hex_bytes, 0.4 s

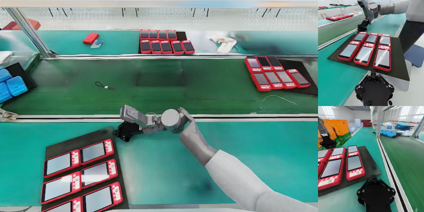R -182 550 231, -92 39 -2, -2 0 100, 0. L -372 550 -45, 70 47 53, 60 0 -80, 0. Camera 560, 1 83 56, 100 -1 0

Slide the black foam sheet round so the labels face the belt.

8498498B185C7F97E3FFF80189A8197F080880FFFF
